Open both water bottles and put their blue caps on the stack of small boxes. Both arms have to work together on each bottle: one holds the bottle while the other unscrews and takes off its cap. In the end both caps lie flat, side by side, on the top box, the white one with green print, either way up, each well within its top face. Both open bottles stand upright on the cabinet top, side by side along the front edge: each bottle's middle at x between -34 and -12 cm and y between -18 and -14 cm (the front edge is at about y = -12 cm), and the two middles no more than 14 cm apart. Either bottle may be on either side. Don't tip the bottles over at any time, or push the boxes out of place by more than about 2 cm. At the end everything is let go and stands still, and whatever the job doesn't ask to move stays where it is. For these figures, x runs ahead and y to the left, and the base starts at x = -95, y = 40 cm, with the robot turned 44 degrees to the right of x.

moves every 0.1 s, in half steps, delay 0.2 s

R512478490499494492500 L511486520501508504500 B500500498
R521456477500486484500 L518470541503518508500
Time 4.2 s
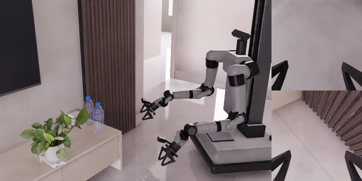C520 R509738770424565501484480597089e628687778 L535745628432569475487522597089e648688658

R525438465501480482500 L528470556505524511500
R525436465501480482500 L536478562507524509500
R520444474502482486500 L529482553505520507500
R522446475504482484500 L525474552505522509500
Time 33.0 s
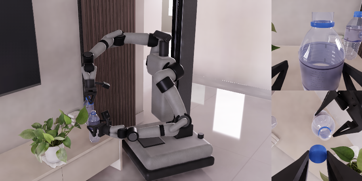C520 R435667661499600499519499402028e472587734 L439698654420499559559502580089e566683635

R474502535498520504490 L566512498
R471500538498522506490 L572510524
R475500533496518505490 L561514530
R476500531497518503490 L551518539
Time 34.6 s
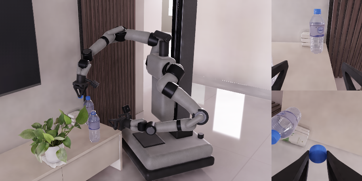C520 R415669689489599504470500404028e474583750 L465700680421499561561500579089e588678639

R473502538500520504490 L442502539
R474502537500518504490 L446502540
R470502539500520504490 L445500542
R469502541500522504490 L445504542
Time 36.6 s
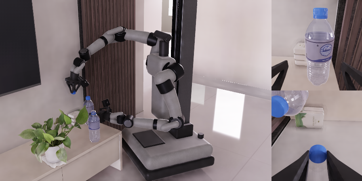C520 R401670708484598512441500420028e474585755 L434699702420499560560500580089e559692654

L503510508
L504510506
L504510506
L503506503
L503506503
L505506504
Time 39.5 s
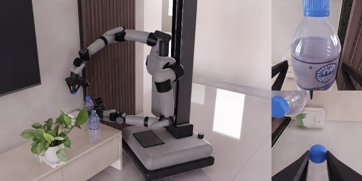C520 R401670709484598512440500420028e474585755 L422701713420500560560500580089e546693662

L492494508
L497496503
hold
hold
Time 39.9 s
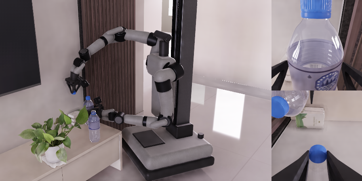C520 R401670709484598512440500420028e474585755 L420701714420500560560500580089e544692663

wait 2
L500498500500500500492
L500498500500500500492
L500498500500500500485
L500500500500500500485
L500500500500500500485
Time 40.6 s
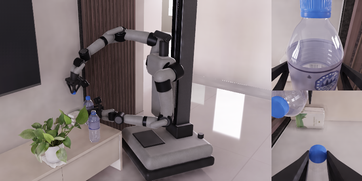C520 R401670709484598512440500420028e474585755 L420701715420500560560500580079e544692663

L500498500500500500485
L500498500500500500485
L500498500500500500485
L500500500500500500492
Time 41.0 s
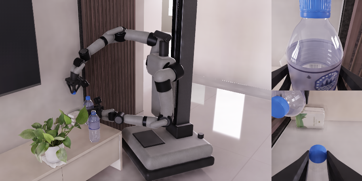C520 R401670709484598512440500420028e474585755 L420701715420500560560500580065e544692663

L500500500500500500492
L503488497500500500492
L504478495
L525476476
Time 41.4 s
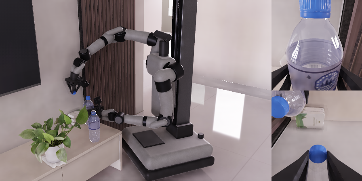C520 R401670709484598512440500420028e474585755 L420701715420501560560500580064e545692662

L546480459
L536482467
L534486467
L543480460
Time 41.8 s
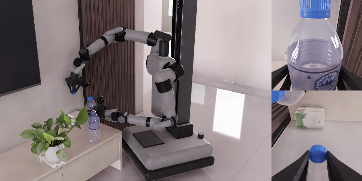C520 R401670709484598512440500420028e474585755 L426701710420503560560500580064e550692658

L536482465
R497524503 L536484467
R495550507 L546480463505502504490
R496546509 L536482467504500506490
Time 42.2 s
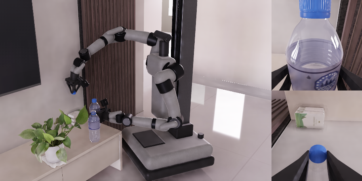C520 R401670709484598512440500420028e474585755 L433701702420504560560500580065e558692653

R496554509 L534482471502500505490
R490560504 L539480469505502504490
R491558507 L538480466505502504490
R496568509 L538484466
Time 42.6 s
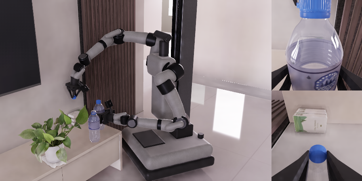C520 R400680711484598512439500420028e471589755 L441701696420503560560500580065e566690649

R491564505 L541480470502502505490
R492560503 L537482470
R497538501 L521480485502502505490
R497528501 L517484492505502504490e509486478
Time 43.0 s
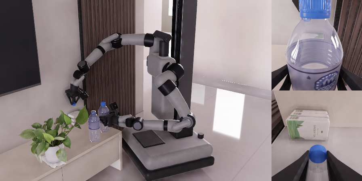C520 R399693712485598512439500421028e468596753 L448701688420504559559500580065e574687644

R493526501 L515488491505502504490e508484477
R493526501 L512490488502500505490
R498528499 L509494489
R497522497 L507494488
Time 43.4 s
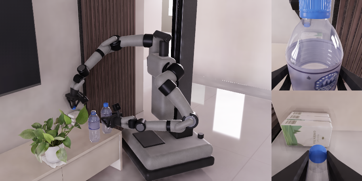C520 R398699713485598512439501421028e466599752 L452701686420503561561500580065e577684641

R494516498 L507496490
R496514498 L508496491
R496514498 L508498491e501488483
R494516498 L508498492e498486480
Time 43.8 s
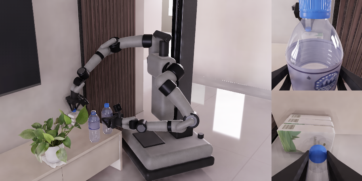C520 R399703713485598513439501421028e465602751 L453701684420502560560500580065e578683640

R494510498 L504498495
R497504497e497508507 L502496496
R495500496e499504508 L501496498
R500498496 L501496498
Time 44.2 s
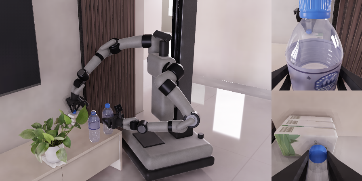C520 R398705714485598513439501420028e465604751 L454701683420501560560500580065e578682638

L501496498
L501496498
hold
hold
hold
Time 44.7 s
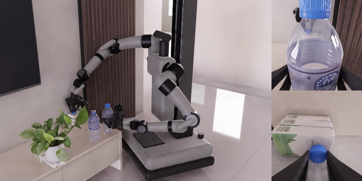C520 R398705713484598512440500420028e464604751 L454701683420501560560500580065e578681637

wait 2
R503500497
R507500494
R505500493
hold
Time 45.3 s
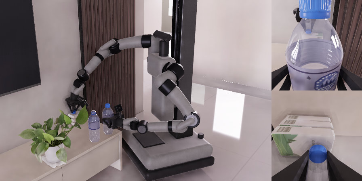C520 R398705713484598513440500420028e464604751 L455701683420501560560500580065e578681637

hold
hold
R500500500500502500534
R501500503500502500534
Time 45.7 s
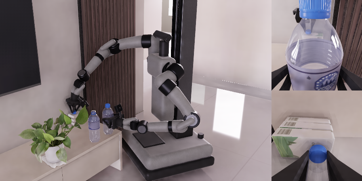C520 R399706712484598512440500420028e464604751 L455701683420501560560500580065e578681637

R502500501500500500524
R503500499500500500506
hold
hold
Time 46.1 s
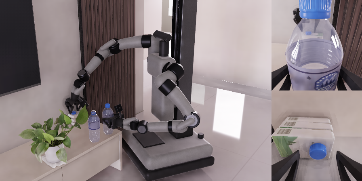C520 R398706712484598513439500421061e465604752 L455701683420501560560500580064e578681637

R506476496
R509454493
R515416489500504500500
R524396490500508500500
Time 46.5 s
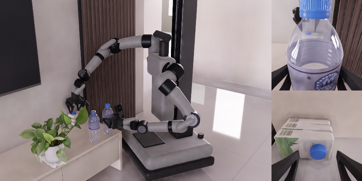C520 R400704711485598512439500421061e465602752 L455701683420501560560500580064e578681637

R544396484496516498500
R561406480494524498500
R578424481494530493500
R583430479492534492500
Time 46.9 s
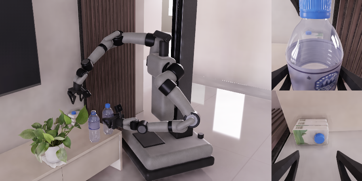C520 R407685707487599511432500426061e471590756 L455701683420501560560500580064e578681637

R582436476492536494500
R582440472491536496500e526470520
R572454463493532497500e515482511
R563470464493530497500
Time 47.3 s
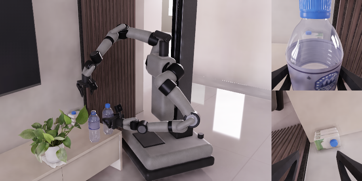C520 R425672703495599509416501446061e478581759 L455701683420501560560500580064e578681637

R543484475494522498500
R541490465495522502500
R549492456495528502500
R543496460496518500500
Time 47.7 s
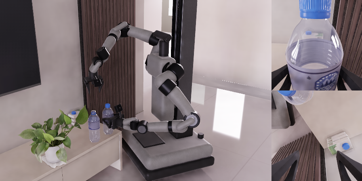C520 R437666698500600506406502466061e480579759 L455701683420501560560500580064e578681637

R542502463496520500500
R547504461496530500500
R542502463497520501500
R543516464498518499500
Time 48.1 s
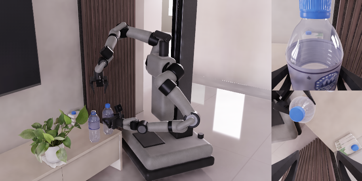C520 R446665690500600503401501485061e477580755 L455701683420501560560500580064e578681637

R543524464496524500500
R538524466496520500500
R514530482499510502500
R495536491e502500481
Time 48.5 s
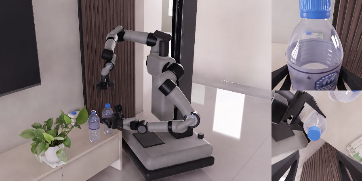C520 R457668683502600501400502500061e472585750 L455701683420501560560500580064e578681637

R495536496e502502486
R498528495
R495518491497502503500
R495518496
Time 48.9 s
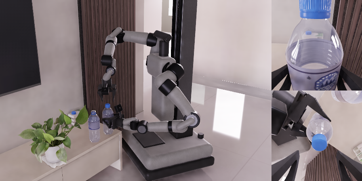C520 R458674682502600501400502503061e471586747 L455701683420501560560500580064e578681637

R496520500
R495520496
R495518496
R497518497
